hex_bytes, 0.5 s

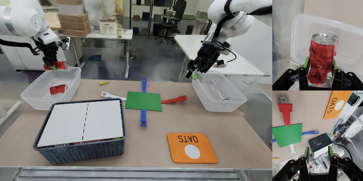R 287 338 560, -50 71 -50, 26 -43 -87, 50. L -435 373 679, -3 99 16, 21 16 -96, 50. Camera 555, 3 61 79, 100 -5 0

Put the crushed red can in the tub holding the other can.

52D84CA2F818601B826857306A89AF84D843A3BDF8
